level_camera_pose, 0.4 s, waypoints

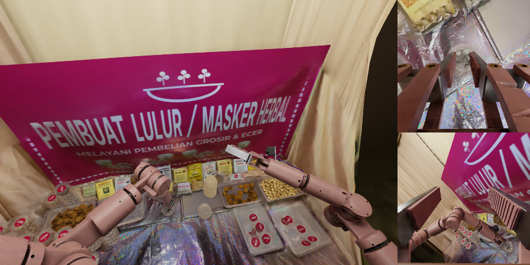R 91 379 392, -88 -13 46, 28 65 71, 68. L -139 778 447, 10 97 22, 93 -1 -38, 21. Base. Camera 833, 0 63 77, 100 0 0
R523595348412487546528565571068 L465694362510597522593499462021 B500500500

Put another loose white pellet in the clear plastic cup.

R523595348412487546528565571069 L463692361509597522594499466023 B500500499
